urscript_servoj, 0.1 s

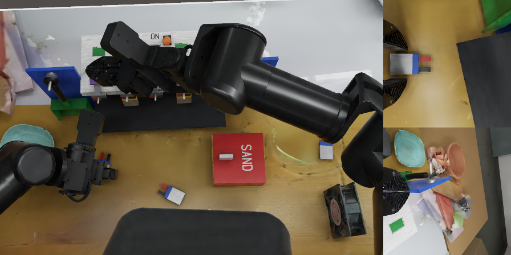R joints -54 -19 67 -100 -51 46 3, 456 187 283, 28 77 -57, 94 -34 0, 0. L joints -16 49 -48 -102 92 52 48, 298 224 18, 15 -3 -99, -22 -98 0, 45. Camera 96 1 1104, 27 -1 -96, -4 -100 0
servoj([-0.9448, -0.3399, 1.1677, -1.7389, -0.8959, 0.7978, 0.0528]) # right
rq_move(255) # right
servoj([-0.2801, 0.8560, -0.8379, -1.7719, 1.5979, 0.9112, 0.8455]) # left
rq_move(146) # left

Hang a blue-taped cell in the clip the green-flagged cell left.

servoj([-0.2797, 0.8536, -0.8407, -1.7665, 1.5910, 0.9075, 0.8393]) # left
rq_move(144) # left
